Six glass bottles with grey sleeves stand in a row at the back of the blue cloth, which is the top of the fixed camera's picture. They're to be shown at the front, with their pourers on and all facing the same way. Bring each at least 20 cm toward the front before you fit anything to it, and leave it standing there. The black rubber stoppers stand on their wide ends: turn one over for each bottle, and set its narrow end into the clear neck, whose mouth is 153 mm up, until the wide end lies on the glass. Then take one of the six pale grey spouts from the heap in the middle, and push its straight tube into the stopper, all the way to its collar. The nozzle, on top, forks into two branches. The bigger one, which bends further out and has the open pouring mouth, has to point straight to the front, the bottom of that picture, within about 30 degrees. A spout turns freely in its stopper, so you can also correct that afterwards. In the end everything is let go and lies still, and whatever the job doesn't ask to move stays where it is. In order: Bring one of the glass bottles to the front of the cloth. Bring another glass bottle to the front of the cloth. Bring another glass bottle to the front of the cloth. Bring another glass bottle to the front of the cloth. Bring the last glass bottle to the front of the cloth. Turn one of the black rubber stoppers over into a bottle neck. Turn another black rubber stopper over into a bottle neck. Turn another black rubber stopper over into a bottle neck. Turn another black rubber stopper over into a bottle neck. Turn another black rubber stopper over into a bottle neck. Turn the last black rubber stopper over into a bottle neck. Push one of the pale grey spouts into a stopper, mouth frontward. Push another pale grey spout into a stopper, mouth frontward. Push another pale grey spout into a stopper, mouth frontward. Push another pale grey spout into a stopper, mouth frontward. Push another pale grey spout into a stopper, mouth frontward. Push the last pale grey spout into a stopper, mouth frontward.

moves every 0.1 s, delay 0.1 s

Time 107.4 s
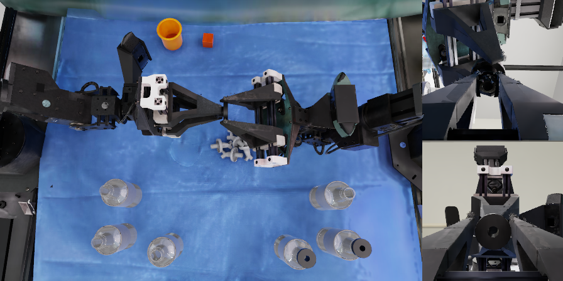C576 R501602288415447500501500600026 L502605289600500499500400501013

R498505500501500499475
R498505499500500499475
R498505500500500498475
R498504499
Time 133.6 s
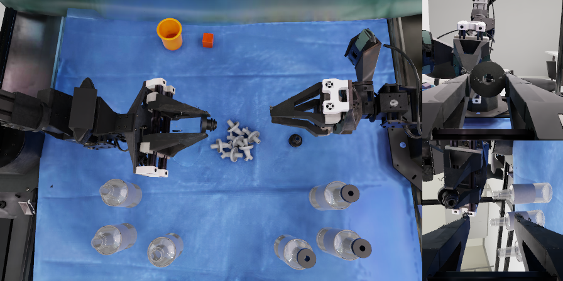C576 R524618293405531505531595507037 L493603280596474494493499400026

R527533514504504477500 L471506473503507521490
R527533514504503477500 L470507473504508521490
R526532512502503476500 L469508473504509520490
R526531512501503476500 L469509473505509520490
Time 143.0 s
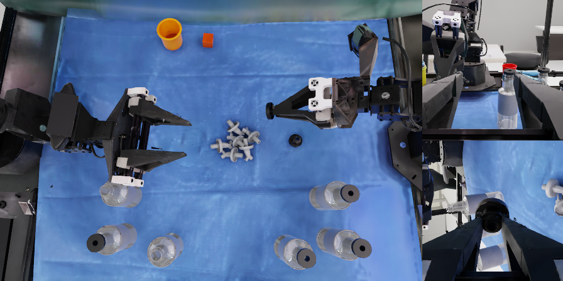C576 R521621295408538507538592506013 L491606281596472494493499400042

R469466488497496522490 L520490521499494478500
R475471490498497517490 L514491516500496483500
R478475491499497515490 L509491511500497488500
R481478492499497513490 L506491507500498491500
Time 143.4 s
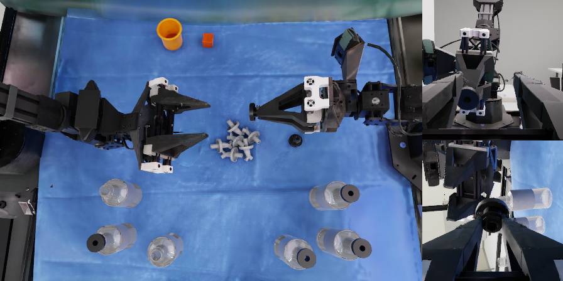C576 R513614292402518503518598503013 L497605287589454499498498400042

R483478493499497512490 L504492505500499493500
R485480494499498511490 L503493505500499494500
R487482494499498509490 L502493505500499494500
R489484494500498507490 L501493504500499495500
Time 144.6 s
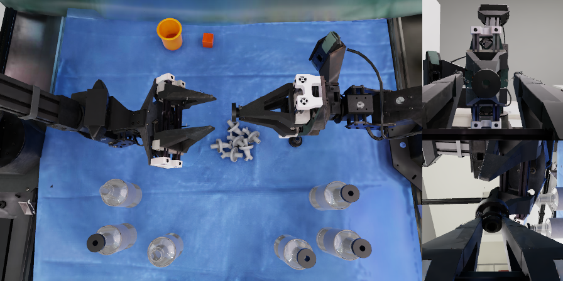C576 R507608290400502500502600499013 L498604288585448500499498400042

R496491498502500503490 L499496499
R497493498 L499497499
R498495498 L499497500
R499497499
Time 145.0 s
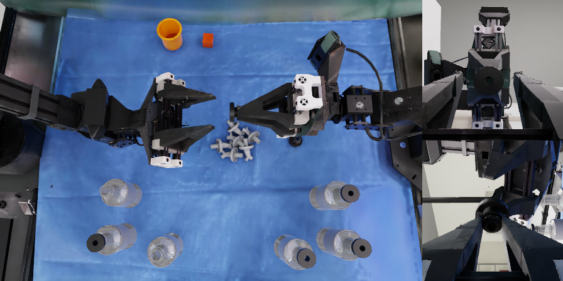C576 R506605289400500500500600500013 L498603288585447500500498400042

hold
hold
L507500499
L513501498
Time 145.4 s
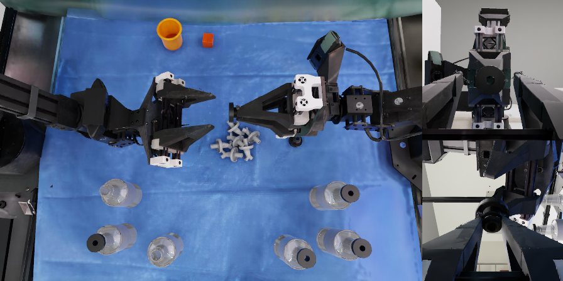C576 R506605289400500500500600501013 L498603288585447500500498400042

L515501499
L514505499
L513506499
L512507498
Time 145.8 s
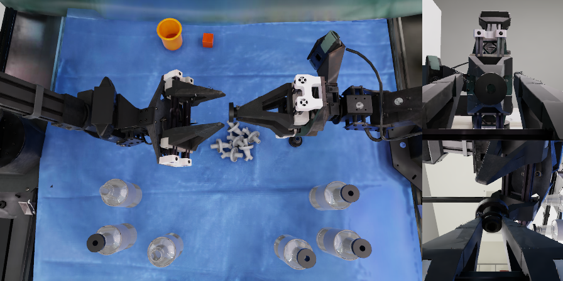C576 R506605289400500500500600501013 L502601289584446501500499400042

L511506498
L509507498
L508506498
L508506498
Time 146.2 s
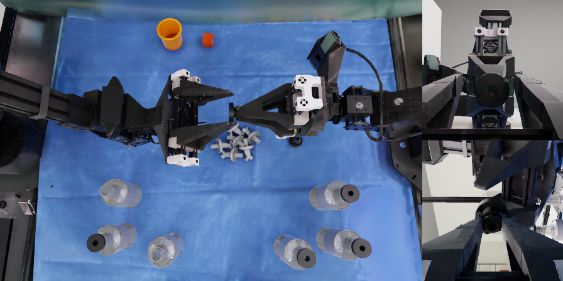C576 R506605289400500500500600501013 L505601289584446501500499400042

L506507498
L504507498
L503507498500501502460
L502506498500501502460
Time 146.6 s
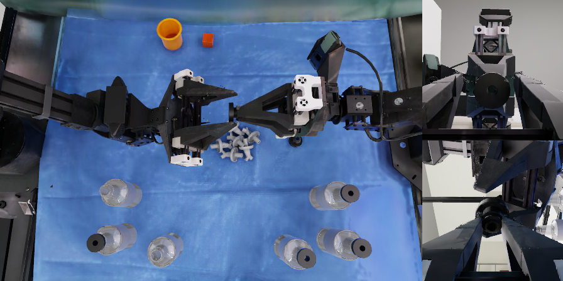C576 R506605289400500500500600501013 L506601288584446500500499400029

L502506499500500501471
L502505500500500501475
L502506500500500502476
L502504500500500501476
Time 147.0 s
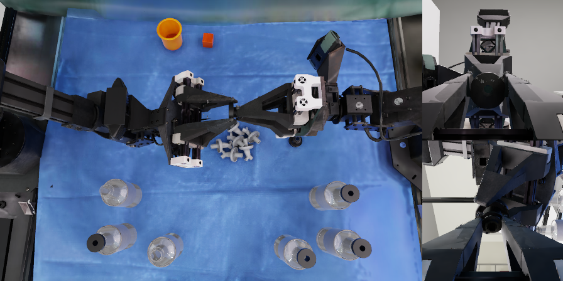C576 R506605289400500500500600501013 L506601288584446500499499400025

L502504500
L502505500
L502504500
L502504500
L502504500
L502504500
L502504500
L502504500
R500499500500499500525 L502504500
R501500500500499500525 L502504500
R501500500499500500521 L502504500
R500499502499501500505 L501502500
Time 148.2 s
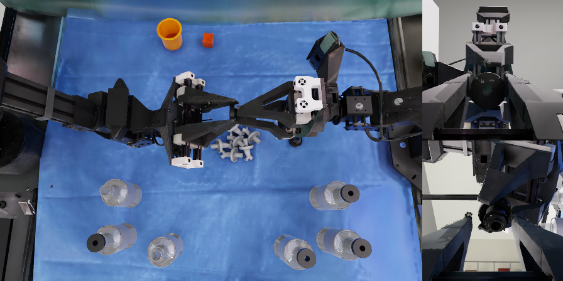C576 R506605289400500499500600501036 L507602288585447500499499400025

R500499502
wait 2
R502501501 L499500500
R503499501
R514502501500500499500 L490500499500501502490
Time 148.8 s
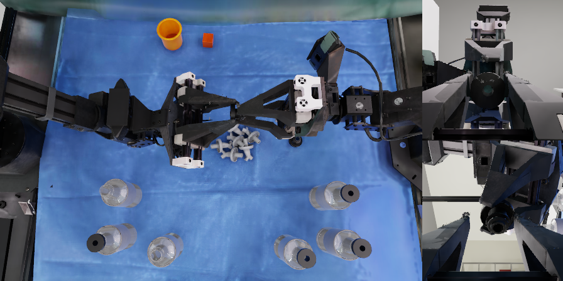C576 R506605289400500499500600501037 L507602288585447500499499400025

R524505501500500497500 L482500497500501503490
R529516502501501490500 L477499491500502508490
R529526504501502484500 L476498486501503513490
R526534504502503479500 L479499477501505518490
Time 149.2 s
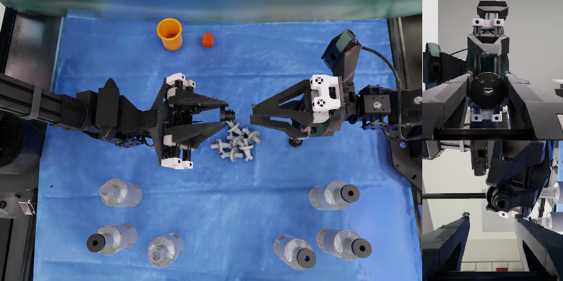C576 R514607289400507499507600501037 L501603286589455499498499400025

R523538505502503477500 L482501473502506521490
R520538503502502476500 L484503470502507522490
R519539503501501475500 L484505470503508522490
R519538502501501475500 L483507469503508522490
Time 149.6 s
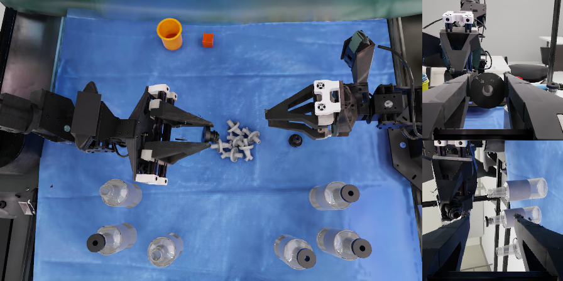C576 R520618290406533503533594502037 L496604277597479491491499400025

R519536503501501476500 L482507468504508522490
R517532502501501477500 L482508467504509521490
R516531503501501476500 L483508468504509521490
R515529503501500477500 L484509469505509521490
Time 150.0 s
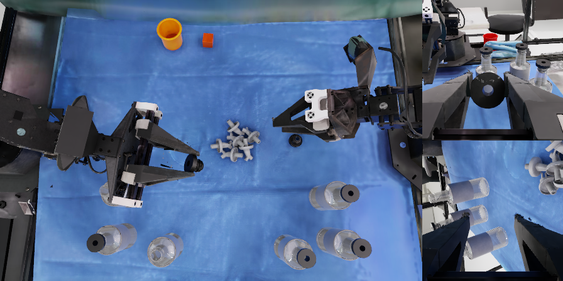C576 R527629291419558504558581502037 L491607266598506481481500402025

R515530503500500476500 L485506468505509521490
R515529503499500476500 L486504469506509520490
R515528503499501476500 L486503470506509519490
R515527504499501476500 L487503471507509519490
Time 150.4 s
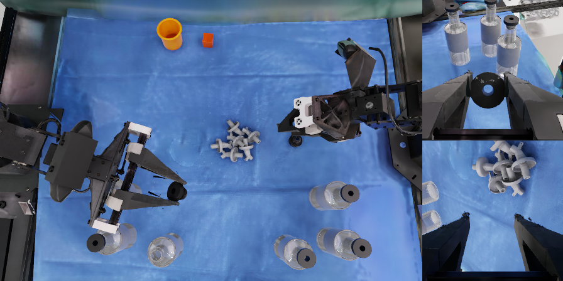C576 R532638291438578504578562503037 L486611256590532472471500404025

R515528504499501476500 L488503472507508519490
R515527504498501476500 L488503473507508520490
R515526503498501476500 L488503474508508520490
R515525503498501476500 L488504474508508519490
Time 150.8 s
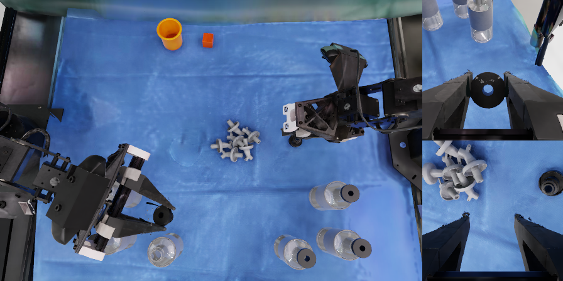C576 R537647292461592503592538502037 L481613247577556468462500408025

R515524504498501476500 L488506474509508519490
R514522504497500476500 L489507475509508519490
R514520503497500478500 L490506477509507518490
R510514503498501484500 L494503484507505513490
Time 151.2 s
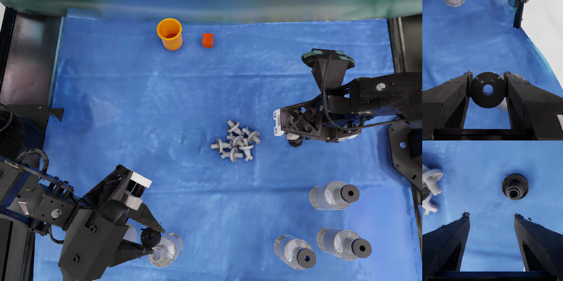C576 R541654292487599501599513502037 L477616239558576469453500412025

R508511502498501489500 L496505487505504509490
R506507502499501493500 L498505489503503506490
R506507502499501494500 L498507490503502505490
R505506502499501494500 L499505490502502505490
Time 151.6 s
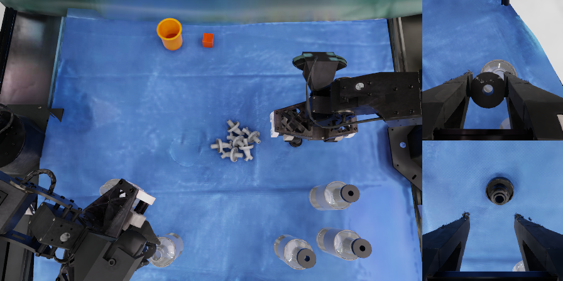C576 R542656292496600499600504501037 L475618236549582472450500413025

R505504502499501495500 L500502493501502503490
R504503502500501497500 L501502495
R503502502 L501504496
R503502502 L502506496500500500490
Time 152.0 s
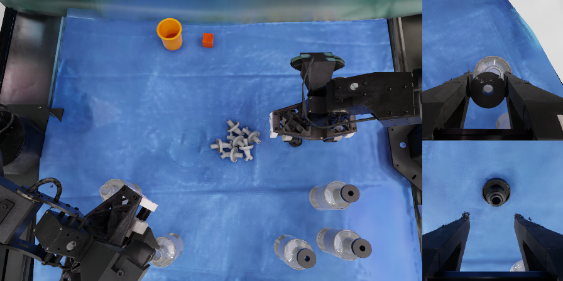C576 R543657293499600499600501501037 L475620234546584472449499414025

R503502501 L501506496
R503502501 L499505496
R502502501 L499503497
R502502501 L499503498
